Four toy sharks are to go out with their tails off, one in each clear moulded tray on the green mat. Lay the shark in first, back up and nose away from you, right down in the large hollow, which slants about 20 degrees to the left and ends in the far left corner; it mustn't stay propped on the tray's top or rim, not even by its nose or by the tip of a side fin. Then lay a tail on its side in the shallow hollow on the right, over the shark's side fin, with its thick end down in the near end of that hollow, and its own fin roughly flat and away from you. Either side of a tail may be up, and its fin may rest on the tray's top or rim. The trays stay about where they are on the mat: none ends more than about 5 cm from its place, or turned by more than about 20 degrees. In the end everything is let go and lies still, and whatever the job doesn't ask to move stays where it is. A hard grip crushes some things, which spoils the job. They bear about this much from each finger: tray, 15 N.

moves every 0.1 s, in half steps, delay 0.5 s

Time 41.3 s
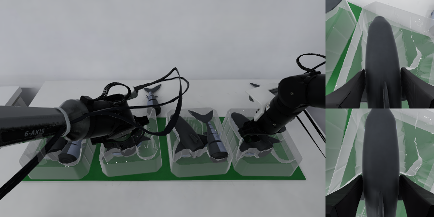C544 R564615338500596528595491530050 L471615339487586549591491540050

R498518491495498497500 L499512496
R498508491 L499502498
R500496494 L499496498
R500472494 L500478497
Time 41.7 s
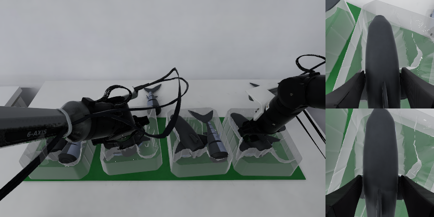C544 R564616339500595530595490530056 L471616340487586550591490541055

R500448494 L500462497
R508398501499500498512 L500416500499498498511
R512358508501502502512 L501374504500500500511
R552378545502510506506 L518360540498508501506
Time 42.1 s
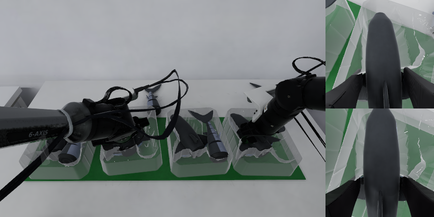C544 R564617339501596529595490531058 L471617340487586550591490540058

R588416578502520509500 L534364571496516501500
R614472602503524510500 L555418608493526504500
R621512610501526510500 L570472627490532506500
R616534611503524510500 L571522629488534508500
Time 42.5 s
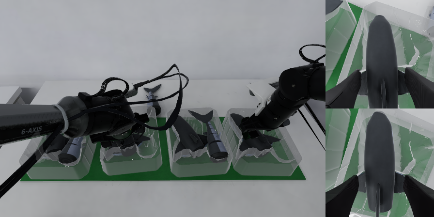C544 R564608339502596528595489531067 L472611340487587548591490541065

R613538611505524512500 L569542620490532503500
R597532598508520512500 L555540595496526501500
R584522586509518511500 L545528574499520498500
R556506560507512508500 L530506548503514497500
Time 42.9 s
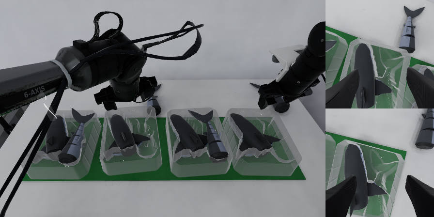C544 R578596353501595531598492520070 L478593353490588547594492534068

R537492540505508506500 L522488529506508495500
R516478518507504505500 L513470515508504493500
R507468508507502505500 L511456509509502492500
R500464503507502502500 L509450508509502492500
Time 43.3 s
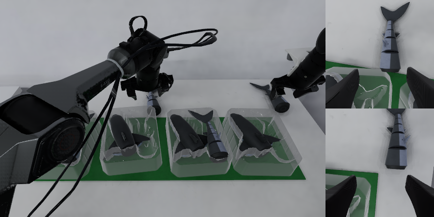C544 R596606371501595531600497506070 L488606372493592539598500519068

R500462503507500502500 L508448506509502492500
R501464502507500502500 L510450505509502492500
R501462502507500502500 L510450505509502492500
R501466502507500502500 L507454505509502492500
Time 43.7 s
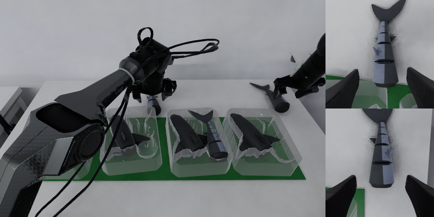C544 R602612377500595531600499502070 L490613376493593537599502515068

R501470502 L505460503508502493500
R498480501 L503476503505502496500
R500492500 L503494503
L503504503
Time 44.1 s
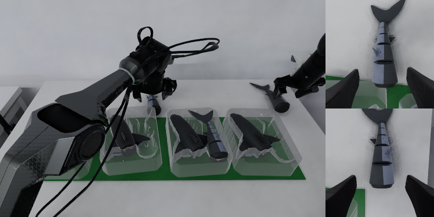C544 R602611378500595532600500501070 L491612376493593537599501515068

L501504502
hold
L501504502
hold
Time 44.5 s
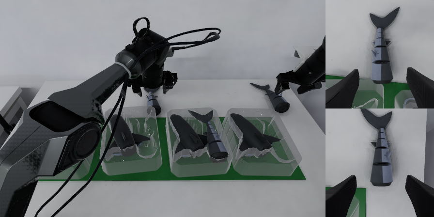C544 R602607378499594534600500501070 L491607376496591540599498514068

hold
hold
hold
hold
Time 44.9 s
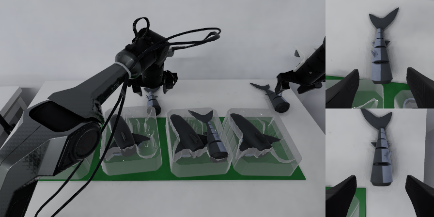C544 R602607378499594534600500501070 L491607377497591541599498514068

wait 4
R498528501 L500526506496500501500
R500554503499502498500 L499550508491500502500
R501574504 L499572508490500503500
R501586507 L500582506490498503500
R499574508 L501562504494498502500
R498554507 L503542503
R495530507500500500494 L500520500500498500495
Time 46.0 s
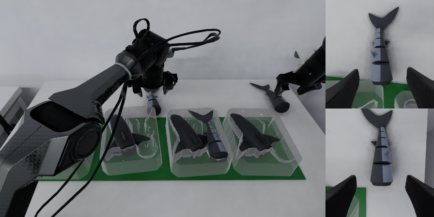C544 R602609377499594534600500501070 L492609377497592540599498514068

R495514507501498502494 L500506500500498500495
R495508507500498500491 L500498500500498500491
R497508505502498499494 L499494498500498500493
R497508505502500499491 L499496498500498500490
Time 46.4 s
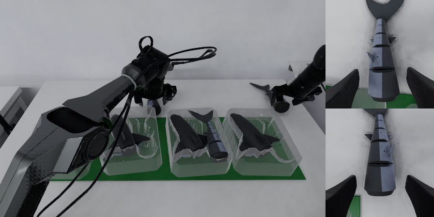C544 R603620377500594533600500500070 L491621378495593535599501514068

R497506505502500499493 L499496498500498500493
R497506503500500500474 L499496498500498500475
R496506501500500500477 L499496498500498500477
R496504501500500500485 L499496498500500500487
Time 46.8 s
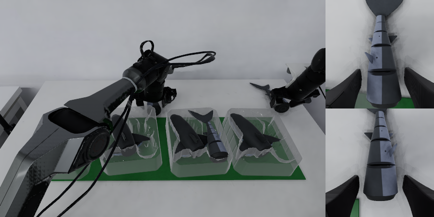C544 R602622377499594533600501500060 L491623378495594535599501514060

R497504500500500500485 L499496498500500500487
R497498500498500501485 L499488498500500500487
R497492497 L499482498
R497466497 L497450497502500499490
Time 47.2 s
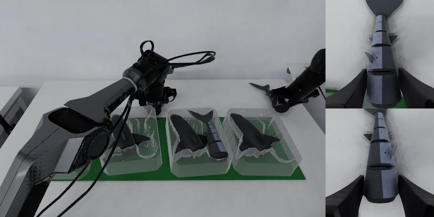C544 R603622378500594534600500500046 L491623378495594535599500514043

R497442497 L497420497506502498490
R493392485502500499490 L499372496515504493490
R489352475506500498490 L500336497525508489490
R472354437516504497490 L496344459523504496490
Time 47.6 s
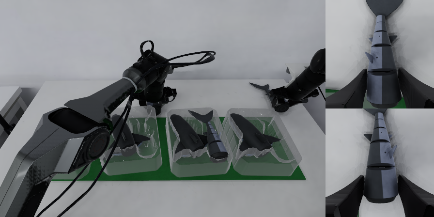C544 R602622378500594535600500500046 L491623378495594535599500514043

R458378407524506498490 L492372420515500505490
R444420377530508501490 L491432400515496511490
R439450370534508500490 L499476398520498512490
R435470366538510499490 L498508396529500509490
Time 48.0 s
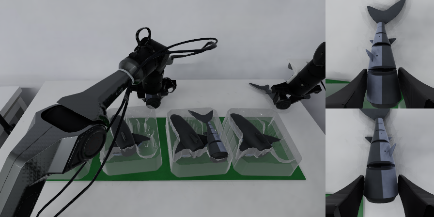C544 R601615377499594533600501500046 L491610377496592538599499514043

R432480366540512500490 L498522396536502508490
R442496386537510500490 L498532396539502506490
R451508405531508500490 L499538401539504506490
R470516447523506499490 L501542431529504507490
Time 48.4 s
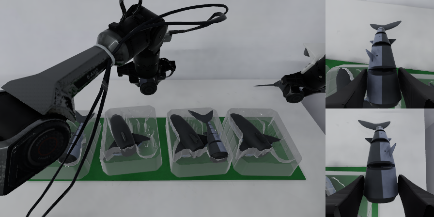C544 R594596360501590543600500498046 L488589365494588546599499516043

R484518475516504500490 L502544459519504507490
R496512501509500498490 L502534487512502508490
R498508513506498498490 L502526499505502509490
R499506517 L498520504502502511490
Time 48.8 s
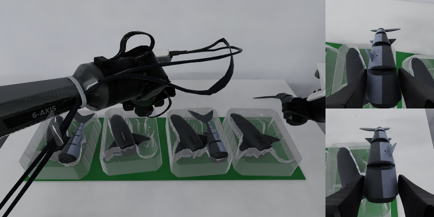C544 R582593336504580559600501492046 L486591345490578561599499517043

R500506516 L495520504500502513490
R500506516 L495520504500502513490
R500506516 L495522504499502514490
R500506513 L497520503499502511490
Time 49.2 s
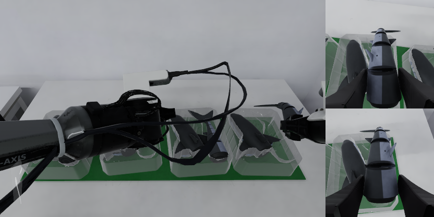C544 R580595328506576565599502489046 L486594337491571570599495517043

R501506510 L498518501498502510490
R501504507 L497512500498502507490
R501500504 L496506501
R501496504 L496502501
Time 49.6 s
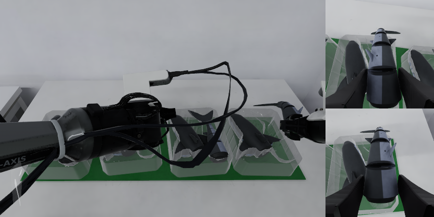C544 R580595329506575566599502489046 L487594337492570571599495516043

R501496502
hold
hold
hold
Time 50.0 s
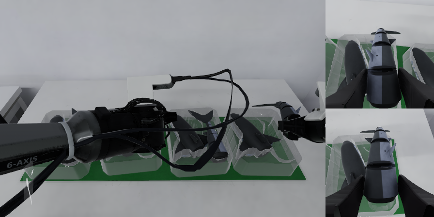C544 R580596330506575566600501490046 L487596337490570571599499515043

hold
R502508499500504500490 L499508498496498498490
R502516499501508502490 L499518496490498498490
R498536486489508499490 L501536483479498497490
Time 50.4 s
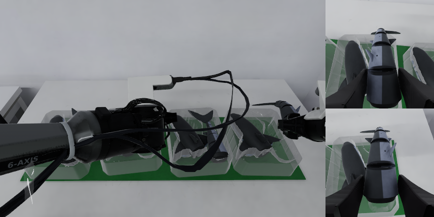C544 R579596330506575566600501490046 L487596337490570571599500514043

R494556471475504492490 L505550469469498492490
R493566461466502487490 L511556467465498490490
R497568453461504486490 L514556470464498489490
R502560459464506486490 L517548480468500488490
R505554466466504485490 L518540487473500487490
R507538478474504488490 L516526494482500489490
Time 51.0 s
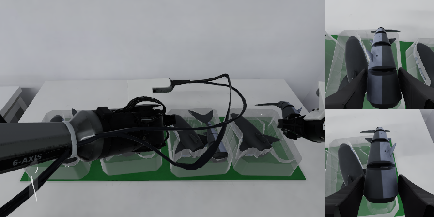C544 R580598330509575565599501486046 L486600336489574566599502515043

R508526482478502490490 L513526494485498492490
R510516484485502492490 L513516497492498491490
R510512484489502493490 L516504500497498490490
R508510482490502495514 L517498501499498490514
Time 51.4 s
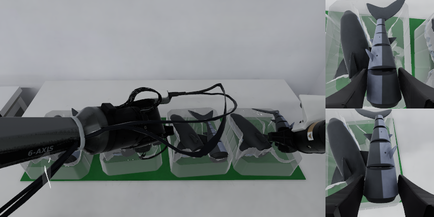C544 R578607326513584552599493486046 L485608331489585551599503515043

R508508482490502495509 L517496501499500490511
R508508482492500494505 L517496501499500490507
R507510481490502495500 L516498500499498490500
R507506484492502497500 L514492501501498492500
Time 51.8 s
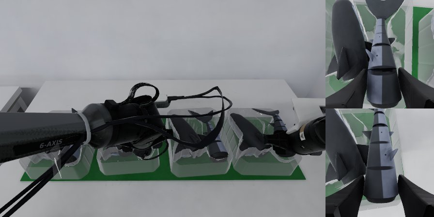C544 R578610325516587546598490485046 L485612330489589544599504515043

R507502486495500497500 L511486501500500494500
R503490492 L507468502
R503480495 L504450499
R502458496 L495406494502502499522
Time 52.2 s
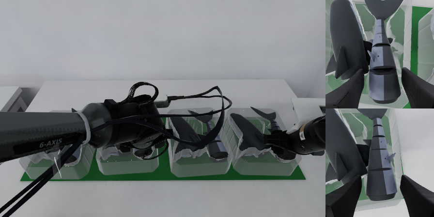C544 R578610325516588545598489485054 L485612330490589544599503515053

R502440496 L487368488503504497522
R502414493507496502522 L453358467510522499512
R502396487515492505522 L425366446518538500500
R504398480525484510511 L398412430527556501500
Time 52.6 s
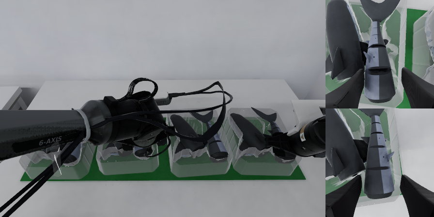C544 R579610324518589543598488485054 L487610331493590544599500516053

R505408478531480515500 L386458419531566502500
R503434482530482514500 L410494435528560502500
R500456487526484512500 L438510453524550500500
R497474497521490509500 L475510477516534497500
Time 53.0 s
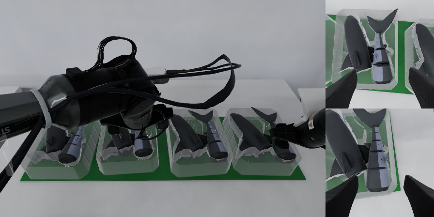C544 R579600323516588544598489486070 L484591328497588547600499509075

R498482504516492507500 L493508492512522495500
R499488508512496505500 L508504503508512493500
R499490511510498502500 L513502510505506493500
R499492511508502503500 L519502513505504493500
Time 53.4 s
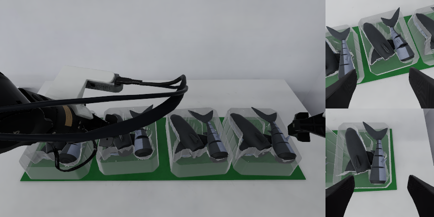C544 R579586319506582557600497494075 L463582315512581557598501478075

R499492511508502503500 L519502513505502493500
R499492511508502503500 L519500513503502492500
R501492510507502502500 L519500513503502492500
R500496506 L516500513503502495500
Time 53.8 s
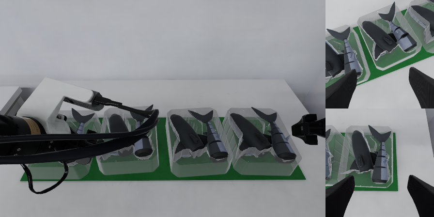C544 R579585318500579561600500499075 L459583312518579559594503467075

L511504509
L507506505
L504504502
hold
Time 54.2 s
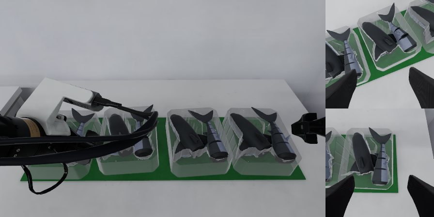C544 R579584319500578563600500499075 L459583312519578560594502466075

hold
hold
hold
hold
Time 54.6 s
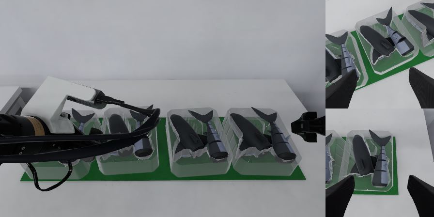C544 R579584319500577564600501499075 L461583313521577560594501466075

hold
hold
hold
hold
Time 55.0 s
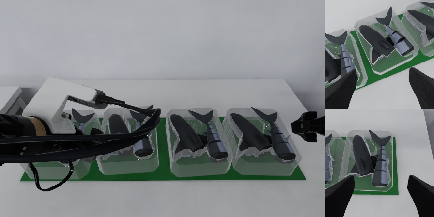C544 R579584319500577564600501499075 L461583313521577560594501466075

hold
hold
hold
hold
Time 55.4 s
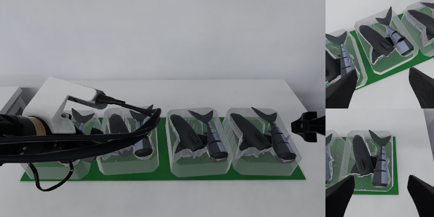C544 R579584319500577564600501499075 L461583313521577560594501466075

hold
hold
hold
hold
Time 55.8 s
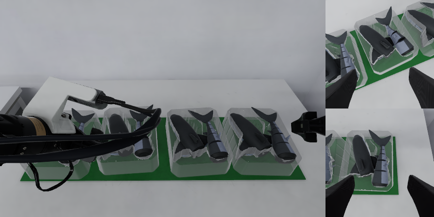C544 R579584319500577564600501499075 L461583313521577560594501466075

done
